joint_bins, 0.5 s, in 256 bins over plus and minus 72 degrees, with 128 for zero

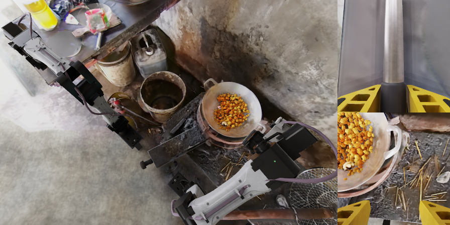R joints -12 76 98 -84 -5 -12, 272 -271 311, 49 0 -87, 3 -100 1, 48. L joints 96 98 101 -65 3 4, -33 641 234, 0 47 -88, 100 1 1, 23. Camera -30 -124 907, 27 25 -93, 68 -73 0

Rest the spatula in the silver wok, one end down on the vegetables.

128 128 128 128 128 128 132 129 122 134 123 129 128 0
